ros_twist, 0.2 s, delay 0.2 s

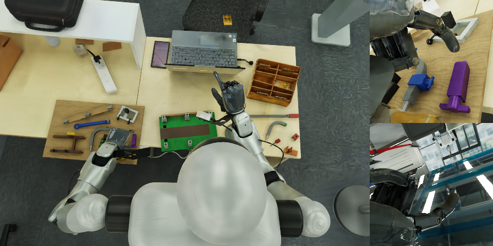R 476 -50 349, 84 51 -16, 16 5 99, 92, tips 22 85 135, 19 185 133, 2 107 74, -19 110 78, -39 109 74. L 323 307 39, 0 -6 -100, -100 -2 0, 75, tips 55 -92 124, 67 -177 125, 28 -105 67, 7 -114 72, -12 -119 68. Camera -21 46 1323, 33 1 -94, 3 -100 0

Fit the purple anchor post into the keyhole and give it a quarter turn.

right_twist: {linear: {x: 0.000, y: 0.000, z: 0.000}, angular: {x: 0.00, y: 0.00, z: 0.00}}
right_gripper: {position: 0.092}
right_thumb: {thumb_x: 0.000, thumb_y: 0.000, thumb_z: 0.000}
right_index: {index_x: 0.000, index_y: 0.000, index_z: 0.000}
right_middle: {middle_x: 0.000, middle_y: 0.000, middle_z: 0.000}
right_ring: {ring_x: 0.000, ring_y: 0.000, ring_z: 0.000}
right_little: {little_x: 0.000, little_y: 0.000, little_z: 0.000}
left_twist: {linear: {x: 0.015, y: -0.001, z: -0.020}, angular: {x: 0.00, y: 0.00, z: 0.00}}
left_gripper: {position: 0.074}
left_thumb: {thumb_x: 0.000, thumb_y: 0.000, thumb_z: 0.000}
left_index: {index_x: 0.000, index_y: 0.000, index_z: 0.000}
left_middle: {middle_x: 0.000, middle_y: 0.000, middle_z: 0.000}
left_ring: {ring_x: 0.000, ring_y: 0.000, ring_z: 0.000}
left_little: {little_x: 0.000, little_y: 0.000, little_z: 0.000}
